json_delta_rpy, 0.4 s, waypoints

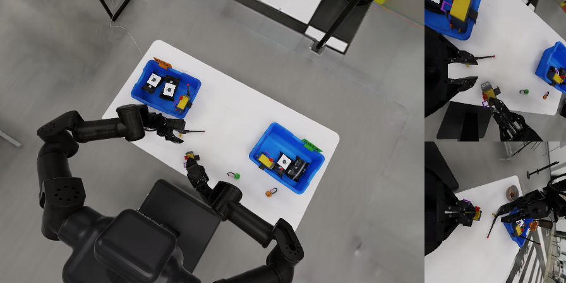R 312 61 92, 36 62 -70, 87 -50 -1, 0. L 391 162 96, 10 -41 -90, -93 -35 5, 36. Camera 292 -82 1152, 15 9 -98, 52 -85 0

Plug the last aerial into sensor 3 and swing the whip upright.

{"right": {"position": {"x": -2.0, "y": -3.7, "z": -5.9}, "rotation": {"roll": -0.8, "pitch": 0.5, "yaw": 0.1}}, "left": {"position": {"x": 29.9, "y": 2.7, "z": -1.8}, "rotation": {"roll": 9.5, "pitch": 2.5, "yaw": 5.2}, "grip": 0.35}}
